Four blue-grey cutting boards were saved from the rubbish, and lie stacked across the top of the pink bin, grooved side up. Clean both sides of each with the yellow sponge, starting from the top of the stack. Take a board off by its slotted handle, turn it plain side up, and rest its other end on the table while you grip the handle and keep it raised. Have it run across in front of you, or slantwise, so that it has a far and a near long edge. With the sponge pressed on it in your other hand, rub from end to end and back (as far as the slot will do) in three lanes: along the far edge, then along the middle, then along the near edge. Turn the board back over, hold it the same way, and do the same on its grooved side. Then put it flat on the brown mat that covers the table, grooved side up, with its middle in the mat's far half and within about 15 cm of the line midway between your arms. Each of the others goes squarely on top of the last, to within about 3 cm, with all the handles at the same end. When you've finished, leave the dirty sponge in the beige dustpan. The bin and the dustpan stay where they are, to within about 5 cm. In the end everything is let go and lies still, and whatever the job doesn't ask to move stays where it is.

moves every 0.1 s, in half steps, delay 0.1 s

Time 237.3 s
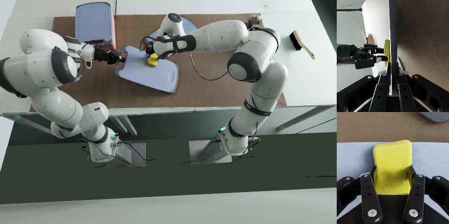C569 R461738438463593506592537484051e567637358 L433730424591540503459591504009e395625334

R310476554 L512498498
R400502530498502494490 L512498498
R474522508496500494490 L512498498
R564552480496500494490 L512496498
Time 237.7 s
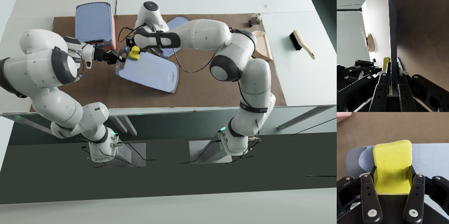C569 R446733441464593505592536485051e560642362 L433730424591541503459591504009e395625334

R630566460496500494490 L512496498
R696590444496500494490 L508496500
R744610430496500494490 L502494500
R770624428496500494490 L498494502
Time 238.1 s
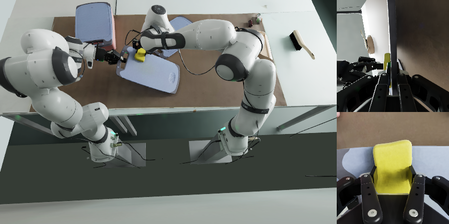C569 R468740438463593505591537484051e569636357 L435731424591541502459591505010e395625334

R778634426496498494490 L496494504
R756624424498498494490 L496494504
R730614420498496494490 L496494504
R662588384496498496490 L496494504
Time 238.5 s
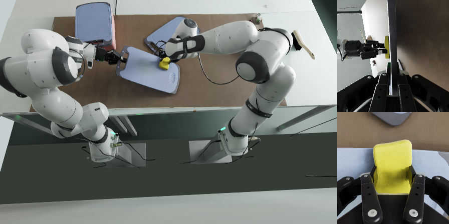C569 R504754431464593505592537484051e581628349 L435731424591541502459591505009e395625334

R602568350 L496494504
R512538350496498498490 L496494502
R446516360494498496490 L494498502
R370498424494498498490 L494500504
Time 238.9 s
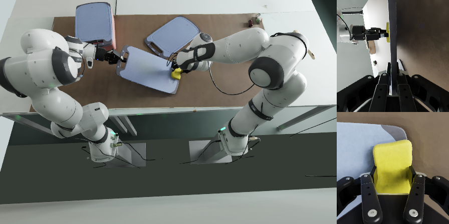C569 R508757414463593505591537483051e585625343 L434729423592540501460592505008e395625334

R316490486494500498490 L496502504
R272472534 L498504504
R240464562 L500504502
R228460570496500498490 L502504502
